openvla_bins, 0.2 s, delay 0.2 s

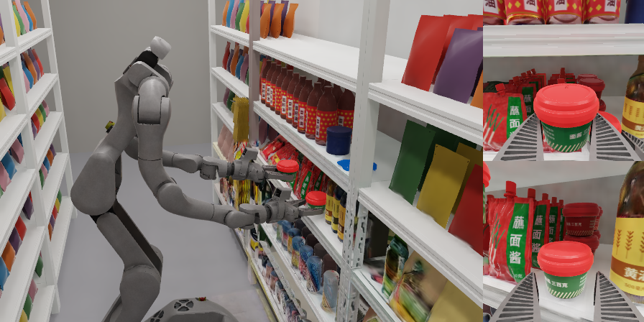R 292 188 1915, 81 -4 58, 57 28 -77, 95. L 192 52 1957, 96 8 26, 22 34 -92, 82. Base. Camera 864, 0 -94 -34

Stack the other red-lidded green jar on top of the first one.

134 126 131 128 128 128 203 128 128 128 128 128 128 128 128 128 128
